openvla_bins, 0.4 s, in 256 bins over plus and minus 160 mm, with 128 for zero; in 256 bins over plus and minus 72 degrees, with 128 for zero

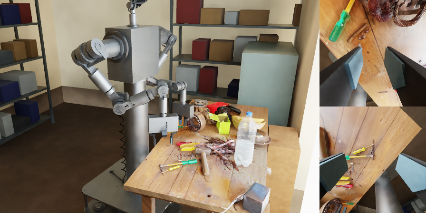R 16 187 1514, 0 94 34, -98 6 -17, 82. L 162 121 2028, 1 94 34, 74 22 -64, 33. Base. Camera 879, 0 -94 -34

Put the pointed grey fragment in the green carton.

128 128 128 128 128 128 255 109 138 146 129 115 124 104 128 128 128
